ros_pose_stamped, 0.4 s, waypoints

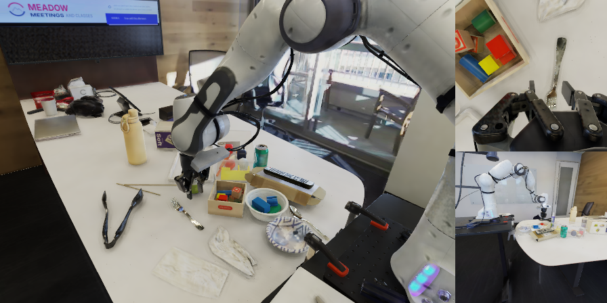R 641 138 96, -5 -2 -100, -12 99 -2, 46. Camera 12 542 648, 67 -58 -46, -65 -76 2
pose: {position: {x: 0.6412, y: 0.1377, z: 0.0956}, orientation: {x: 0.058, y: -0.998, z: 0.011, w: 0.024}}
gripper: {position: 0.0465}

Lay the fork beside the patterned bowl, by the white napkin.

pose: {position: {x: 0.6593, y: 0.1712, z: 0.0799}, orientation: {x: 0.017, y: -1.000, z: 0.001, w: 0.002}}
gripper: {position: 0.0462}
